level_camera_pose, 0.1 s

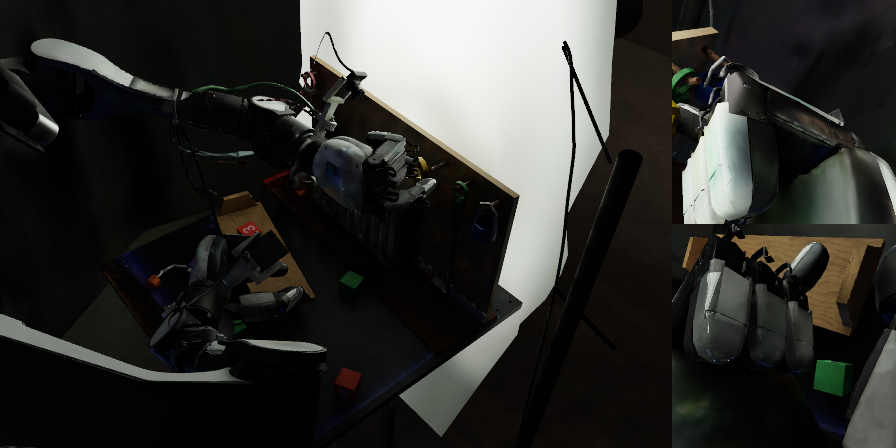R -73 675 633, 64 71 27, 42 -3 -91, 34, tips 37 101 65, 38 40 72, 24 73 2, 39 70 -12, 51 69 -27. L 113 542 707, 88 40 27, 35 -15 -93, 30, tips 11 -102 87, 10 -46 88, 14 -77 23, 30 -77 13, 48 -76 3. Camera 775, 0 67 75, 100 0 0
R482669408564571527542497409034t500500500i500500500m500500500r500500500l500500500 L528636427588540527535485407030t500500500i500500500m500500500r500500500l500500500

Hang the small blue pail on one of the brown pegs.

R479670409563572529542500409032t500499500i500501500 L531636428588540526534485407000
